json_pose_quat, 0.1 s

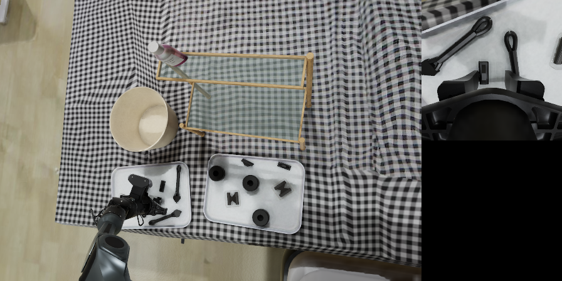R 195 -288 510, 100 3 -7, -3 100 4, 51. L 182 697 19, 5 5 -100, 18 98 6, 41. Camera 296 211 931, 11 31 -95, 8 -95 -30
{"right": {"position": [0.195, -0.288, 0.510], "rotation": [0.682, 0.002, 0.731, 0.023], "gripper": 0.051}, "left": {"position": [0.182, 0.697, 0.019], "rotation": [0.023, 0.092, 0.995, 0.026], "gripper": 0.041}}

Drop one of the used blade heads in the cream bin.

{"right": {"position": [0.195, -0.287, 0.518], "rotation": [0.687, 0.001, 0.726, 0.023], "gripper": 0.050}, "left": {"position": [0.185, 0.706, 0.033], "rotation": [0.026, 0.096, 0.994, 0.032], "gripper": 0.000}}
